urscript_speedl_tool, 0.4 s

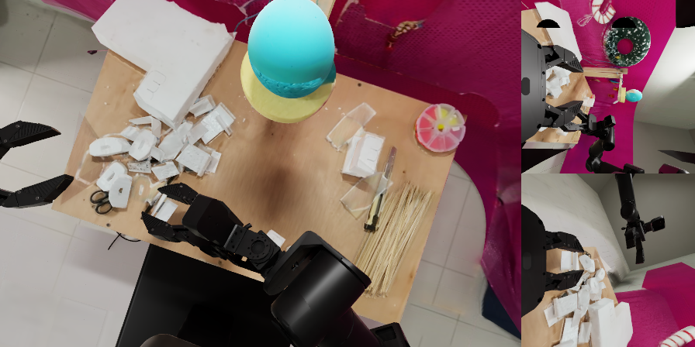R -197 610 -37, -83 50 24, 45 34 83, 47. L -313 501 49, 93 12 33, 35 -9 -93, 74. Camera 749, 0 100 4, 100 0 0

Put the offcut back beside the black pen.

speedl(in_tool([-0.050, 0.006, 0.083, -0.17, -0.28, 0.00]), a=5) # right
rq_move(169) # right
speedl(in_tool([0.007, -0.060, -0.044, 0.15, -0.12, 0.16]), a=5) # left
rq_move(78) # left
